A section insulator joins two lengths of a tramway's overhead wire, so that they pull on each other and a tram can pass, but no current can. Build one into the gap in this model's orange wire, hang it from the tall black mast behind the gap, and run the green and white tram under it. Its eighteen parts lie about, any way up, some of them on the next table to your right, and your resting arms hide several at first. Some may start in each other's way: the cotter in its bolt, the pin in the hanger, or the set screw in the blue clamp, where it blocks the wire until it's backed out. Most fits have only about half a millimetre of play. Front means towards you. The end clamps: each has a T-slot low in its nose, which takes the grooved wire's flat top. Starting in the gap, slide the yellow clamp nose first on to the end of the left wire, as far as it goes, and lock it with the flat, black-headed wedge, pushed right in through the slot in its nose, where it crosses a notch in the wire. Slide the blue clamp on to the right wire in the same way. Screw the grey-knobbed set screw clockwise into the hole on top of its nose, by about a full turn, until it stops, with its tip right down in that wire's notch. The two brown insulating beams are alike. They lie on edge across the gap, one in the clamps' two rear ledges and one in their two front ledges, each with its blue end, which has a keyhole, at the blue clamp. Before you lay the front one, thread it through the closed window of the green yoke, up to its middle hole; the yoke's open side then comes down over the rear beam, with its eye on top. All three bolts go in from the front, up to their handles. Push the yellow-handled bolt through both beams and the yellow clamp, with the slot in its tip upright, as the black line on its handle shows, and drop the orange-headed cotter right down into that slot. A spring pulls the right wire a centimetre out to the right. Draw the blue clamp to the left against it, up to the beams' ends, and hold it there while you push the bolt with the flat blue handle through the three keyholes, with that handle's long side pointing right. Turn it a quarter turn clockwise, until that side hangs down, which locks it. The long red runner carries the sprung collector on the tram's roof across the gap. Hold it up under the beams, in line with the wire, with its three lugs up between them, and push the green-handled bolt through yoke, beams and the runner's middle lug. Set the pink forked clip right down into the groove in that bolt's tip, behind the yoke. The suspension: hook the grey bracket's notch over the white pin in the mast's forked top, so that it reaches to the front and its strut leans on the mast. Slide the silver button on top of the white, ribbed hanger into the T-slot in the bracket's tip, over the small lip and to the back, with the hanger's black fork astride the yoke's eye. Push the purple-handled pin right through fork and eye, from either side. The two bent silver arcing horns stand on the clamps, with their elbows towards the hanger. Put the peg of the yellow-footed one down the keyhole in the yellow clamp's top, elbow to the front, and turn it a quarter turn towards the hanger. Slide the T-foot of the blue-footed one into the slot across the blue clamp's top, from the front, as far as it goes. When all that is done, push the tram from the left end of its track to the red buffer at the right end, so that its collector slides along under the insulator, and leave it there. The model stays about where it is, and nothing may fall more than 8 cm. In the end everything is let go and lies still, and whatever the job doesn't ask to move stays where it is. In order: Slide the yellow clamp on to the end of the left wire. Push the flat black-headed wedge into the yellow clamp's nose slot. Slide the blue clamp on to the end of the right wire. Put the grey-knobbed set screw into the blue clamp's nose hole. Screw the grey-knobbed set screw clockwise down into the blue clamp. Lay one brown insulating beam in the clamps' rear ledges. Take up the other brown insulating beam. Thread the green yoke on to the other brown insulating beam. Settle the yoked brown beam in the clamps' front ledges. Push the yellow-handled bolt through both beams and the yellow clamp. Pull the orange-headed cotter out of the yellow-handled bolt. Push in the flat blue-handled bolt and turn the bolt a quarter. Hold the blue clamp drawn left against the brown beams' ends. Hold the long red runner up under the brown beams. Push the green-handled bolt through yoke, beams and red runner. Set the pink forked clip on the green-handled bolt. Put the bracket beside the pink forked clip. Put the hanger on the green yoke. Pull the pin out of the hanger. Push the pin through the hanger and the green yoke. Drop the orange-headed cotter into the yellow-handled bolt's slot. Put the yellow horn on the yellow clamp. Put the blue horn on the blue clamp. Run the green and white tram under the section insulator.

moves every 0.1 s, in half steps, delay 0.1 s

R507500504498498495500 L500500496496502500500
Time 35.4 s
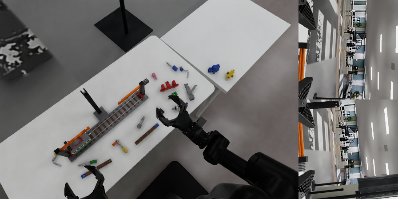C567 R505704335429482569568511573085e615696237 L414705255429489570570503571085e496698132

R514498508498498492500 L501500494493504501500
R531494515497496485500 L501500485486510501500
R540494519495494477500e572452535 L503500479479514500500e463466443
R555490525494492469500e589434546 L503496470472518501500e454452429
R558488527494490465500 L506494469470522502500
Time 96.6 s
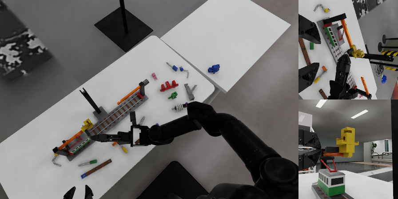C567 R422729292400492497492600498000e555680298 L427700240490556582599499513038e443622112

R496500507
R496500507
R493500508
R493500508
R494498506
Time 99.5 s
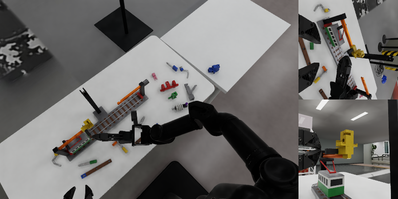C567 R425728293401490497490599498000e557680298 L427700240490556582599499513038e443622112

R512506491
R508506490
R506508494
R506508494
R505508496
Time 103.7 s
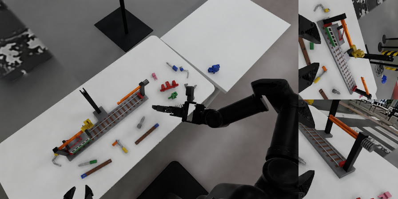C567 R499740340417543536553580527085e612651309 L427700240490556582599499513038e443622112

R541502529508506490500
R542504528508506490500
R551506535507506488500
R565506547508510486500
R543504535508506490500
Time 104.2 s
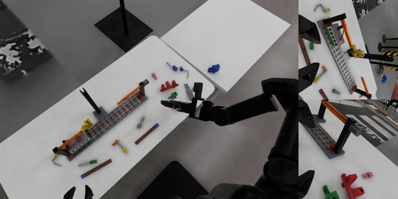C567 R513742348425549544563572528085e617647307 L427700240490556582599499513038e443622112

R542504532508506490500
R552506538509508487500
R565508547510510485500
R543504533508506490500
R543504533508506490500
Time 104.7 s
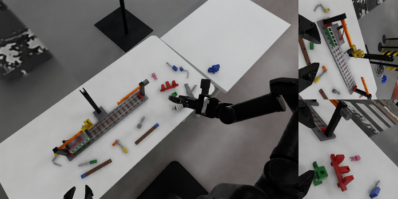C567 R525744357433553552572563529085e621645305 L427700240490556582599499513038e443622112

R552506538508508489500
R567508548509510484500
R545504534506506489500
R543502533508506490500
R553506536509508487500
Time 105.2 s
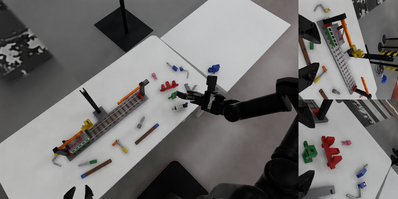C567 R537746365441556558579554529085e624643304 L427700240490556582599499513038e443622112

R566506546510510485500
R543504533508506490500
R543504533508506490500
R554504539509508487500
R565506547510510485500
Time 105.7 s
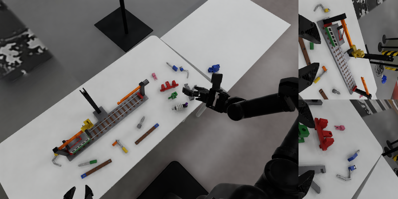C567 R550747373450557565586543527085e625643303 L427700240490556582599499513038e443622112

R545504534506506489500
R544504531506506489500
R554504539508508489500
R566506546510510485500
R544504531508506490500
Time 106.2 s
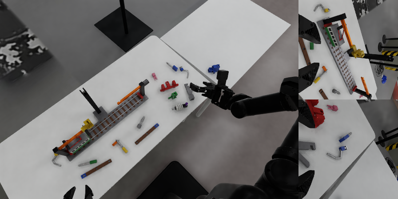C567 R564749382461557572592532524085e625643303 L427700240490556582599499513038e443622112

R539504528508506490500
R550506537509508487500
R564508542509508484500
R544506529506504489500
R543506530506506489500
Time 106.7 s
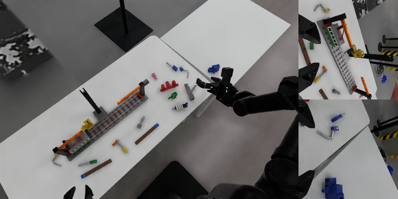C567 R577750390471556578596521520085e624644304 L427700240490556582599499513038e443622112

R551508535509508487500
R563508544510508485500
R545508527506506489500
R543508530506506489500
R544510536508506489500
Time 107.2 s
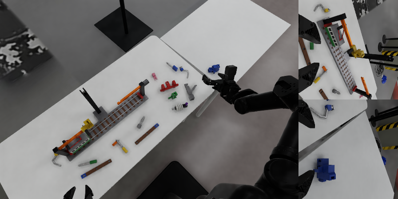C567 R589752398481553583598510516085e621647305 L427700240490556582599499513038e443622112

R546510537508506489500
R534508525505504491500
R524508522504502493500
R518510521503502495500
R514510517
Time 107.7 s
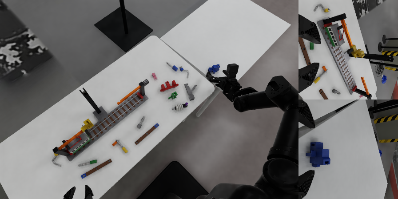C567 R598754405489550586599502512085e617651307 L427700240490556582599499513038e443622112

R511506513502502496500
R511506513
R506506510503502499500
R505506512
R499508511
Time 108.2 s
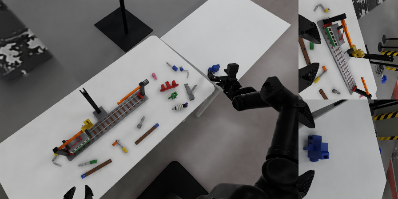C567 R601756408491549587599500510085e614654307 L427700240490556582599499513038e443622112

R498508512
R498506508
R498500504
hold
R496498503
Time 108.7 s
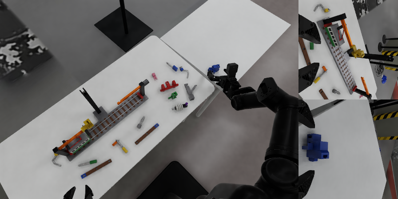C567 R601758409491549587599500510085e612656308 L427700240490556582599499513038e443622112

R496498503
R496498503
R497506505
R497514510
R492526514500502500500
R495532518499504502500
R494528519
R499520518
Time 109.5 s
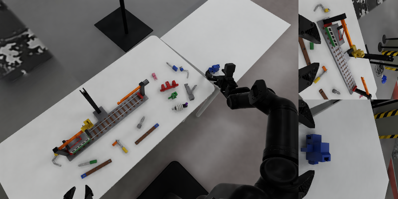C567 R600763413492549587600501508085e607661308 L427700240490556582599499513038e443622112

R501512514
R500510509
R500504504501500498460
R500502500500500500460
R498500499500500500460
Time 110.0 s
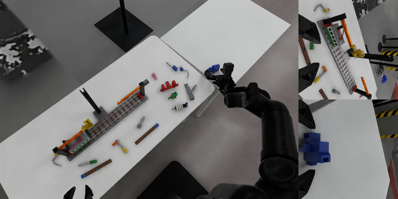C567 R600765415492549587600501508078e603666307 L427700240490556582599499513038e443622112

R500500500500500500460
R498502499500500500460
R500502500500500500460
R500500500500500500460
R500496500
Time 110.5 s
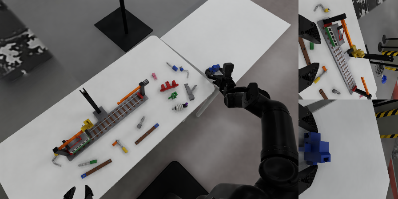C567 R600765415492549587600501508068e603666307 L427700240490556582599499513038e443622112

R498490499
R501478498
R503468499
R503460495
R500456491
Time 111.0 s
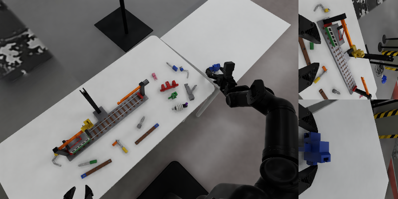C567 R599761414492549587600501509068e607661308 L427700240490556582599499513038e443622112

R502462492
R500470496
R497484496
R500494500
hold
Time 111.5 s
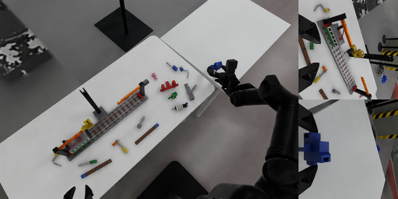C567 R599754413492549587600501509068e613653308 L427700240490556582599499513038e443622112

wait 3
R490496492499498502490
R478494486497498505490
R458492477496496511490
R442490468493494517490
R453490474495496513490
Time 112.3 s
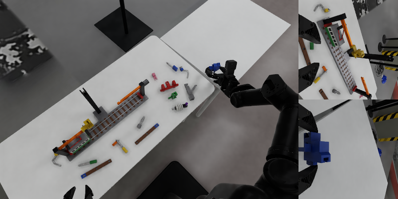C567 R594753409488551585599506511068e615651308 L427700240490556582599499513038e443622112

R451486478495496513490
R441486470494496515490
R432484465493494517490
R453490477496496511490
R455488478495496513490
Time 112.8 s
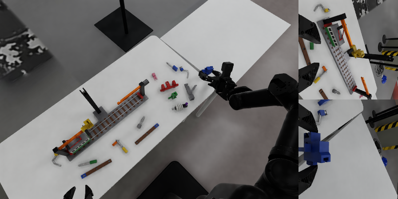C567 R581751402478553582597518514068e618647307 L427700240490556582599499513038e443622112

R445486472494496515490
R430484466494494519490
R452488478496496511490
R457488479496496511490
R447486471494496515490
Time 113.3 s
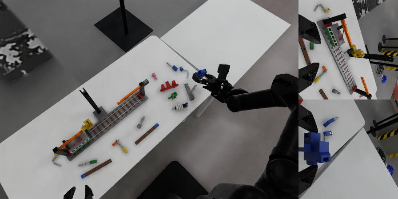C567 R569749395469554578594530517068e620645306 L427700240490556582599499513038e443622112

R430484461492494518490
R452486478496496511490
R454488479496496511490
R445486472494496515490
R429482463494494519490
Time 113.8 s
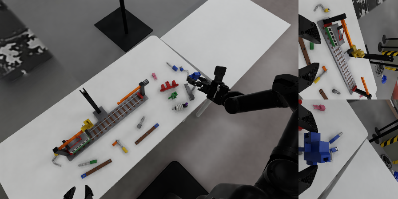C567 R557747388460554574590541518068e621644306 L427700240490556582599499513038e443622112

R455486478498496512490
R456488476496496511490
R441486470494496515490
R427482462492494518490
R449488477496494511490
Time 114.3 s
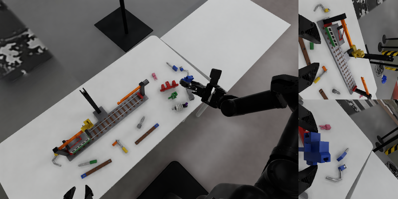C567 R544744380451553570583553518068e620644306 L427700240490556582599499513038e443622112

R452488478496494511490
R441486470494494515490
R427482462495494518490
R450486475496496511490
R453488474496496511490
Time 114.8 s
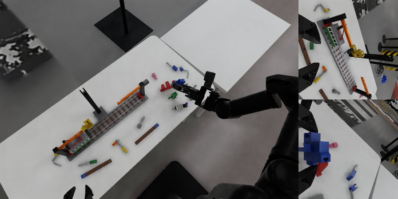C567 R532742374443550566576562519068e618645308 L427700240490556582599499513038e443622112

R446486470494494515490
R428484461492492518490
R454490475496496511490
R453490474496496511490
R444488469494494515490
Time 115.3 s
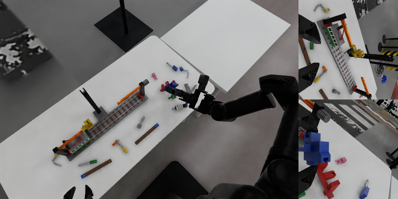C567 R519739367435546561568571519068e614647310 L427700240490556582599499513038e443622112

R429484459492492518490
R454488475496496511490
R454490475496496511490
R444486469494496515490
R431484460493492517490
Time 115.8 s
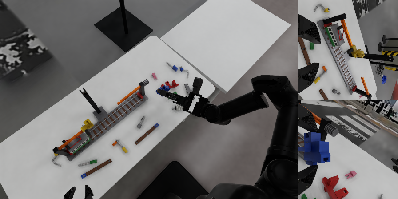C567 R506737360428541556558580517068e609649311 L427700240490556582599499513038e443622112

R455488473496496511490
R457490474496496511490
R445488467494494515490
R430484461493492517490
R455490478496496511490
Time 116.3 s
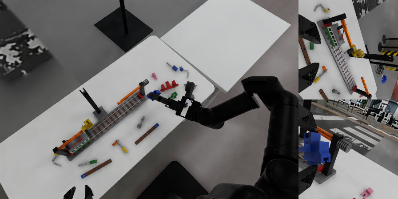C567 R493734352421534550547587515068e603652313 L427700240490556582599499513038e443622112

R456490476496496511490
R448488469494496515490
R433484461493494517490
R456490476494496511490
R457490479496496511490
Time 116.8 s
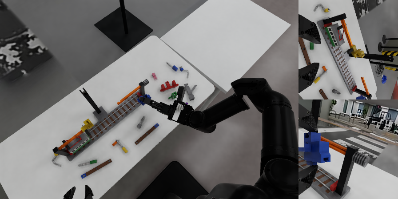C567 R480731344415527545536592512068e596656314 L427700240490556582599499513038e443622112

R446486473494496515490
R431484460493494517490
R456488476496496511490
R458490477496496511490
R449490472494496515490
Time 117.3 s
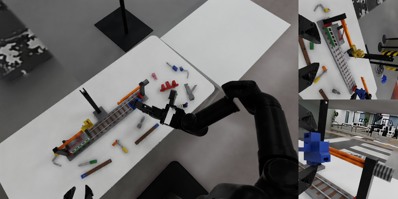C567 R469729338411520542525596509068e589661313 L427700240490556582599499513038e443622112

R432484458493492517490
R458490477494496511490
R459490480496498511490e485530485
R446488473494496515490e478540481
R434488459490494518490
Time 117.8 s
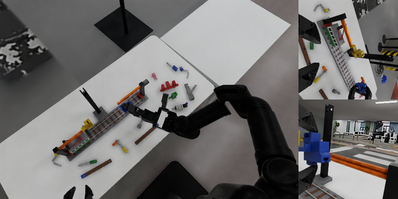C567 R456726331408511537514599505068e583666311 L427700240490556582599499513038e443622112

R438486473493496517490
R444490481495496513490
R457494488497496510490
R465498501498498508490e483526481
R471500511497498505490e487524482
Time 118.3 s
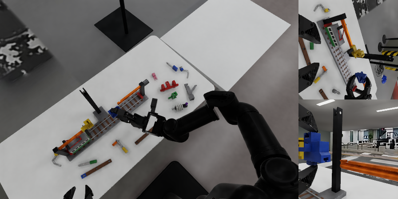C567 R442724325405502532502600501068e574673308 L427700240490556582599499513038e443622112

R480504516497500505490
R486500517
R489502512
R492502514
R491500513
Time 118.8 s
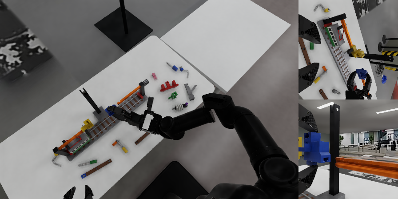C567 R439726328405500532500600499068e571676305 L427700240490556582599499513038e443622112

R491498513
R492496511e500512491
R493496508e504510493
R500498504
hold
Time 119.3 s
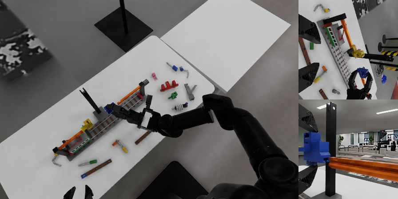C567 R437726330405500532500600500068e570677304 L427700240490556582599499513038e443622112

hold
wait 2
R499498502
R500498504500502500490
R502498505
R502496508499502497490
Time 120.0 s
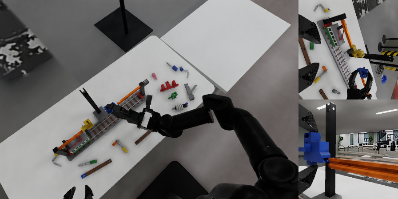C567 R437725331405499532499600500068e570677304 L427700240490556582599499513038e443622112

R507498508
R508496511
R508498511
R509498509e511506497
R508498511e511506497
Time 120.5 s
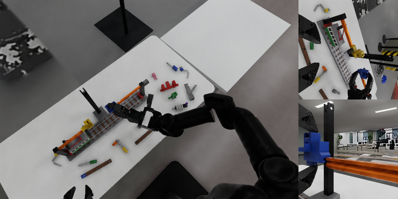C567 R438725332406501533501600499068e572677305 L427700240490556582599499513038e443622112

R510502510
R505500507
R503500504
hold
hold
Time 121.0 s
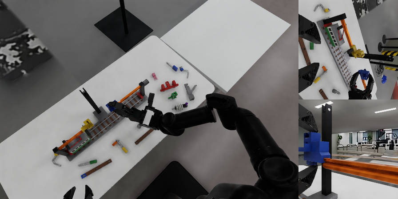C567 R440725333406501533501600499068e574677304 L427700240490556582599499513038e443622112

R501500503
R503500504502498501490
R509500509
R515502515
R516500516
R515500515
R509500509
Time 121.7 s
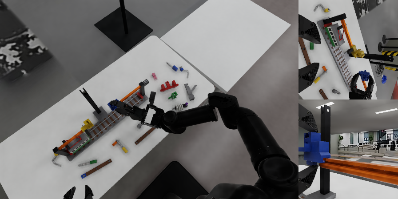C567 R442725335405500532500600500068e575677305 L427700240490556582599499513038e443622112

R507500508
R510500510
R510500510
R509500509
R509500509
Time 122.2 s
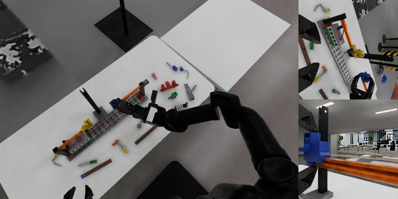C567 R444725337405500532500600500068e577676306 L427700240490556582599499513038e443622112

R509500509
R505500507
R503500504
R503500504
R503500504
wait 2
R500500500
R498498499
R498498499500500500514
